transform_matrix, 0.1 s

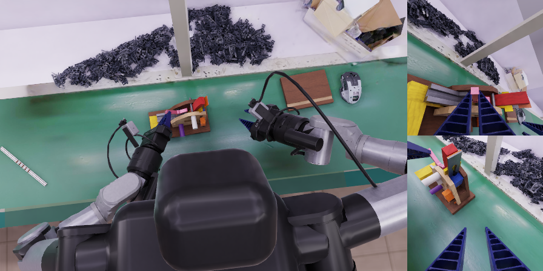R 337 -173 136, 49 60 -63, 78 -63 0, 33. L 370 74 136, 88 -35 -32, 3 -62 79, 12. Camera 82 -11 1159, 20 -2 -98, -11 -99 0
right matrix: 0.395 0.779 0.486 0.337 0.495 -0.626 0.602 -0.173 0.774 0.003 -0.634 0.136; gripper: 0.033
left matrix: 0.474 0.033 0.880 0.370 0.702 -0.618 -0.355 0.074 0.532 0.786 -0.316 0.136; gripper: 0.012

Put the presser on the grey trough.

right matrix: 0.397 0.778 0.486 0.336 0.494 -0.628 0.601 -0.173 0.773 0.002 -0.634 0.135
left matrix: 0.481 0.025 0.876 0.372 0.701 -0.611 -0.367 0.074 0.526 0.791 -0.312 0.134; gripper: 0.000
